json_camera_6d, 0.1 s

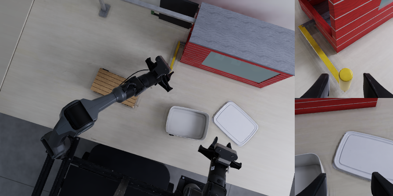R 289 176 1039, 32 -62 72, 91 41 -5, 48. L 91 -122 1164, 63 -36 69, 58 81 -11, 38. Camera 1232, 0 -12 -99
{"right": {"position": [0.289, 0.176, 1.039], "rotation": [0.270, -0.671, -0.691, 0.909, 0.415, -0.048], "gripper": 0.048}, "left": {"position": [0.091, -0.122, 1.164], "rotation": [0.519, -0.463, -0.719, 0.576, 0.810, -0.105], "gripper": 0.038}}

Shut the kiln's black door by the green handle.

{"right": {"position": [0.289, 0.176, 1.039], "rotation": [0.269, -0.671, -0.691, 0.909, 0.414, -0.048], "gripper": 0.047}, "left": {"position": [0.033, -0.151, 1.166], "rotation": [0.470, -0.493, -0.732, 0.664, 0.744, -0.075], "gripper": 0.038}}
